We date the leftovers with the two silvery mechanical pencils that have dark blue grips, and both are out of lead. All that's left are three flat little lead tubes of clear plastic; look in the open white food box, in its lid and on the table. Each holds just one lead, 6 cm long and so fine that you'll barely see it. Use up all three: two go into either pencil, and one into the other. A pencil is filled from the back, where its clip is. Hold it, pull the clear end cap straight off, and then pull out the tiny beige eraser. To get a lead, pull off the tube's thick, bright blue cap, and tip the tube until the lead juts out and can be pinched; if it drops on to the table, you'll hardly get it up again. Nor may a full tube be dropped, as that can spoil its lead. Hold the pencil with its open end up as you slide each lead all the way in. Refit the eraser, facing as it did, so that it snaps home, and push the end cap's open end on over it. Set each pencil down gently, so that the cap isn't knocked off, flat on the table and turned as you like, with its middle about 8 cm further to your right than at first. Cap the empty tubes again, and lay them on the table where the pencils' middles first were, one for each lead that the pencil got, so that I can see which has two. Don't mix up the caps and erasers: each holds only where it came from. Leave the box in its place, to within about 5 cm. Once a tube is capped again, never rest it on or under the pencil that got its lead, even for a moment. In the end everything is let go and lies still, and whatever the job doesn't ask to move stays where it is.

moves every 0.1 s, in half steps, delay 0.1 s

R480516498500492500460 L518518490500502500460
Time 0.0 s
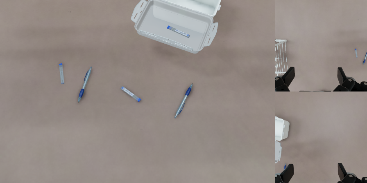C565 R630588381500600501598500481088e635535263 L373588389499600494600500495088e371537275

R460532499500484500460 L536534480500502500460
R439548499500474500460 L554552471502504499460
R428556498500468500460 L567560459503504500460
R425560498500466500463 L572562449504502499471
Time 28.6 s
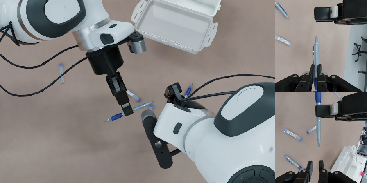C565 R526659317480571568464431562018e621535249 L501662308536570438518430431009e383556303

R470492504
R469492503
R473494505
R478494508
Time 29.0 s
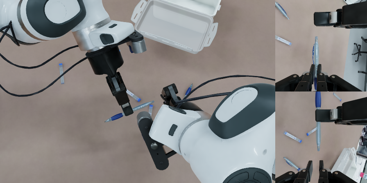C565 R524659317480571568463430562018e620535249 L501662308536570438518430431009e383556303

R484492509
R485492510
R486490509
R487492506
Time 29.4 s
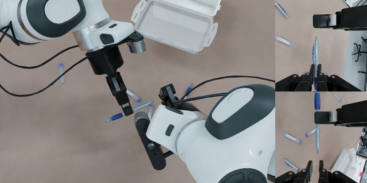C565 R523659317481570568464430562018e619535250 L501662308536570438518430431009e383556303

R491496505
R497500503
hold
R503500503
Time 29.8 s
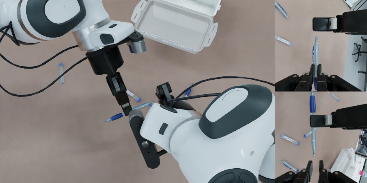C565 R521658317482570569465430562018e618535251 L501662308536570438518430431009e383556303

R504498502
R503498503
R503498503
hold
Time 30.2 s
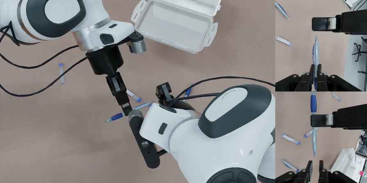C565 R521658318482571569464431562018e618536251 L501662308536570438518430431009e383556303

hold
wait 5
R494500492
R488500489
R484502487
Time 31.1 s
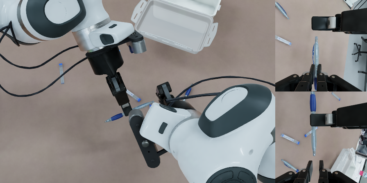C565 R521658318482571569464431562018e618536251 L501662308536570438518430431009e383556303

R483502489
R481504490
R481508490
R482510491
